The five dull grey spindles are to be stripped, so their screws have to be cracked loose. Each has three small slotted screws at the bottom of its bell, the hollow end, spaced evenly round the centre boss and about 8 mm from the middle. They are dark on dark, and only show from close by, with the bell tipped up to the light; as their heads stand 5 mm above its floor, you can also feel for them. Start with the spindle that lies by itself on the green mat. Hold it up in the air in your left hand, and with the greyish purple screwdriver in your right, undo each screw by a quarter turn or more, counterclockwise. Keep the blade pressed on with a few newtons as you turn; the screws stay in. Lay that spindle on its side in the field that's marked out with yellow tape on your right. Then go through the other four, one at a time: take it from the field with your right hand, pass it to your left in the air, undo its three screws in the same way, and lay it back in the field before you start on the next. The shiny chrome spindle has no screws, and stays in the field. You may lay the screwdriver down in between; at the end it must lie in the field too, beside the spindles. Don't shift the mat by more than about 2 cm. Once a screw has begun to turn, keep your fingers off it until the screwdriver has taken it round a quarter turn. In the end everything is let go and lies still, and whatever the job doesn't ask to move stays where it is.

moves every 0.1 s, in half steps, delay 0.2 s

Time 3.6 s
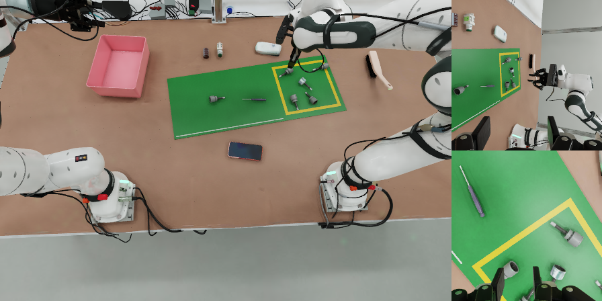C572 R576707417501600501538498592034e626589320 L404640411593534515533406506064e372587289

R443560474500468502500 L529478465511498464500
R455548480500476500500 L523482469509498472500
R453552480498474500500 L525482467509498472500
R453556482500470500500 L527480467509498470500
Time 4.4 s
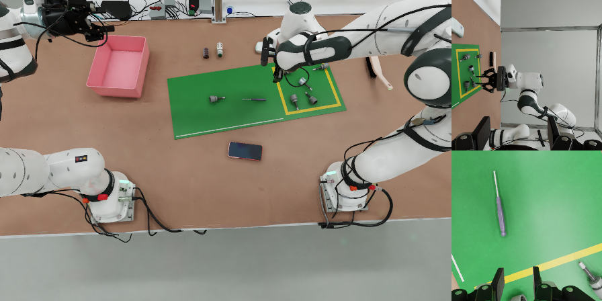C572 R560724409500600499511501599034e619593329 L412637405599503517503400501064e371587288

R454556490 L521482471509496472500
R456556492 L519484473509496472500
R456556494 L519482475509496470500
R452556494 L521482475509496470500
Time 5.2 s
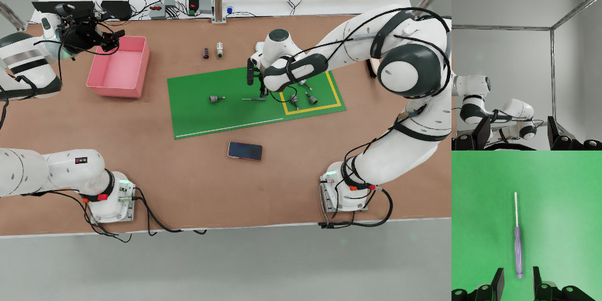C572 R549742402499600499506501600034e612600338 L419635398595475518476403496064e371587288

R491496514 L515496485507498472500
R494494512 L512496489507498476500
R494498508 L508494490507496478500
R496500502 L510492490507496478500
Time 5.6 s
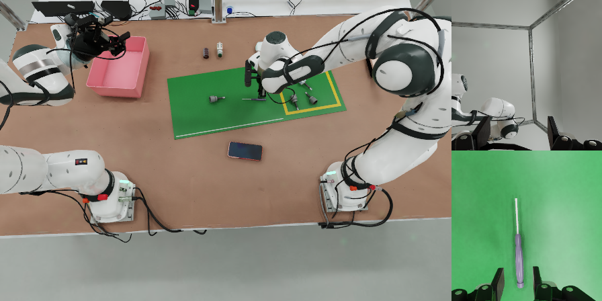C572 R547744403499600499507501600034e611601339 L423634394590460517461408494064e371587292

L512494489505496478500
L513494487505496478500
L512494489505496480500
L508496492505496486500
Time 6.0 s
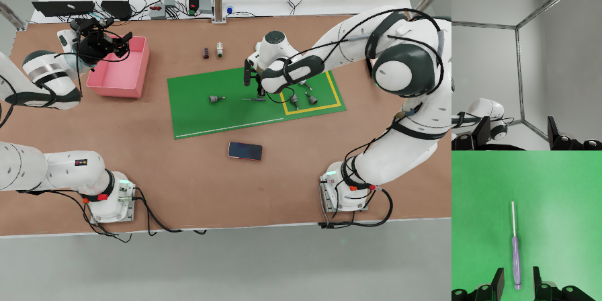C572 R546743403499600500507500600034e610601339 L425633393586452516453412492064e370587295

L506498496504496490500
L502496498504496494500
L500496498504496494500
L502496498504496496500
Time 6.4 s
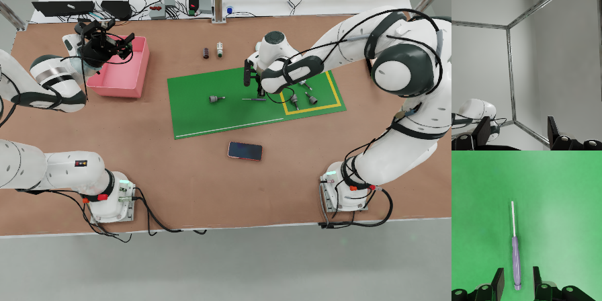C572 R546744403500600500507500600034e610602339 L426633392584448516448415492064e370587297

L502496498504496496500
hold
hold
hold
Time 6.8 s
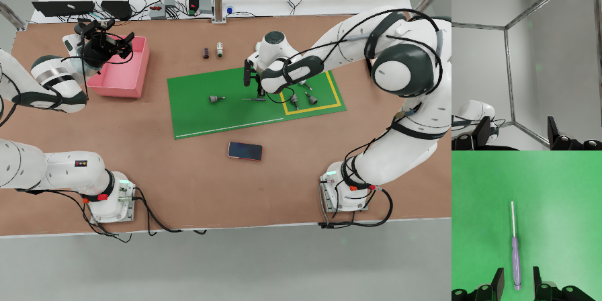C572 R546744403500600500507500600034e610602339 L426632392583446517447416490064e370587297

hold
hold
hold
R502506498
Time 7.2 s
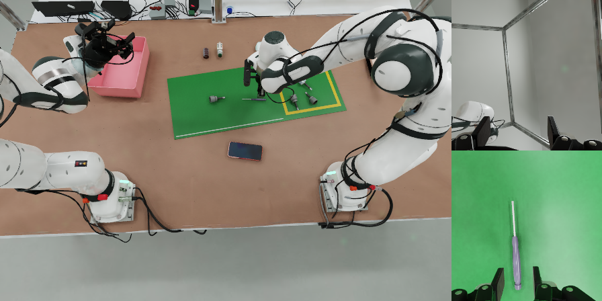C572 R547744403500600500507500600034e610602339 L426632392582446517447416489064e370587297

R504510498500498500500
R504514496
R506518496
R506522496500496500500
R506520496
R504522496
R504522498
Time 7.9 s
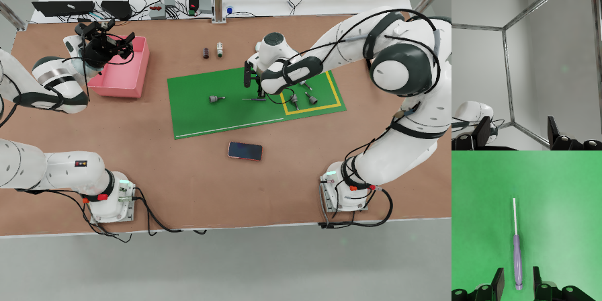C572 R547746403501600499506501600034e610602340 L426632392582446517447416489064e370587297

R502520498
R502522498
R502522498
R502520498
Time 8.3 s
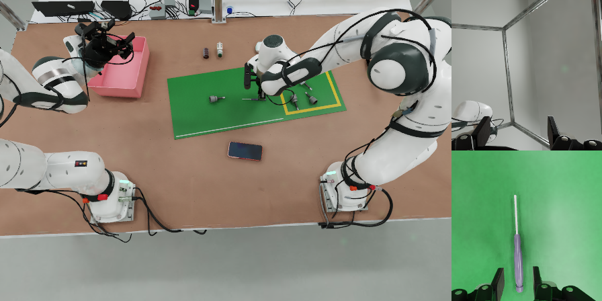C572 R548748402502600499506501600034e609603341 L426632392582446517447416489064e370587297

R502522498
R500522498
R500518498
R500516498
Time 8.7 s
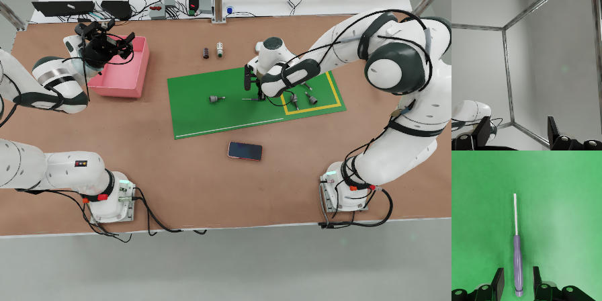C572 R548751402502600499505501600034e608604342 L426632392582446517447416489064e370587297

R500516498
R500516500
R500516500
R498516500
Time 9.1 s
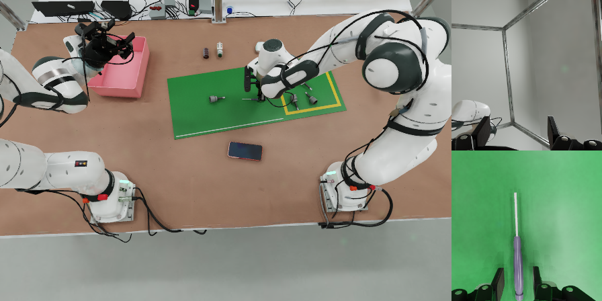C572 R548753402501600499505501600034e608605343 L426632392582446517447416489064e370587297

R498518500
R498518500
R498518500
R498518502
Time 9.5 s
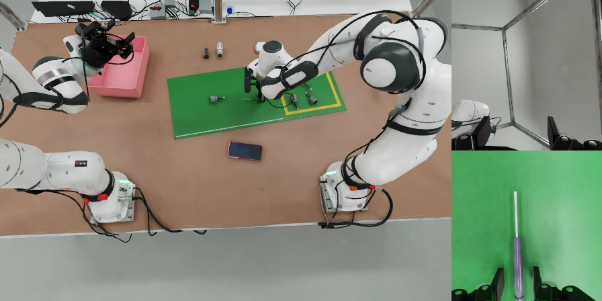C572 R549755402501600499505501600034e607606344 L426632392582446517447416489064e370587297

R498516502
R498520502
R498524502
R500500500500500500500
hold
hold
hold
R500498500
R500496500
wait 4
R500498498500500500466
R500498498500500500466
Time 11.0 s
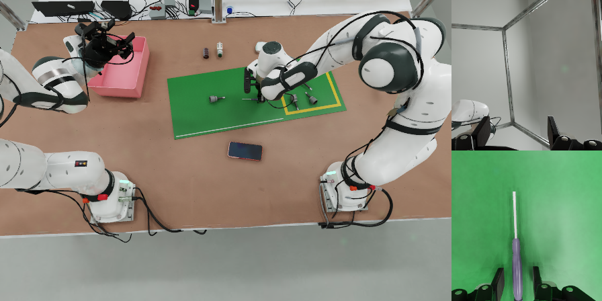C572 R548755402502600499505501600034e607607344 L426632392582446517447416489064e370587297

R500498498500500500468
R502498498500500500485
R500498498500500500490
R500498498500500500490
